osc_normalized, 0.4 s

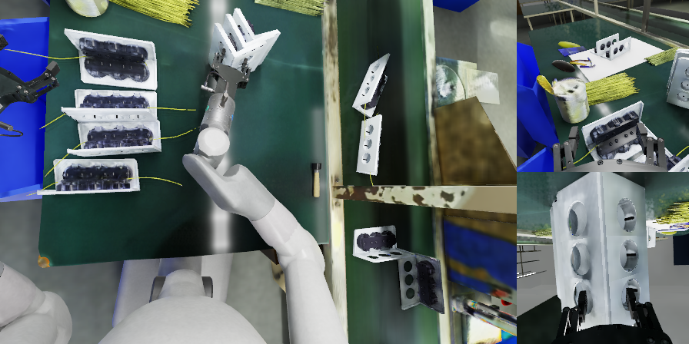R 609 -28 140, 93 -12 -36, 13 99 1, 47. L 466 312 229, 93 -26 -25, -28 -96 -3, 70. Camera 297 37 701, 9 -28 -96, 13 -95 29

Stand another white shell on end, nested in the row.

[-0.300, 0.018, 0.147, 0.014, -0.004, -0.005, -0.44, 0.000, 0.000, 0.000, 0.000, 0.000, 0.000, -1.00]
